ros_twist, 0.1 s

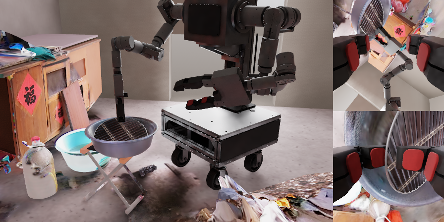R 580 -190 397, 7 18 -98, 44 88 19, 0. L 469 208 647, 41 -87 -29, 53 -2 84, 106. Base. Camera 1349 1250 1071, -56 -75 -34, -80 60 0

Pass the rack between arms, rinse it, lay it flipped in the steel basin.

right_twist: {linear: {x: 0.000, y: 0.000, z: 0.000}, angular: {x: 0.00, y: 0.00, z: 0.00}}
right_gripper: {position: 0.000}
left_twist: {linear: {x: 0.000, y: 0.000, z: 0.000}, angular: {x: 0.00, y: 0.00, z: 0.00}}
left_gripper: {position: 0.106}
cmd_vel: {linear: {x: 0.000, y: 0.000}, angular: {z: 0.00}}
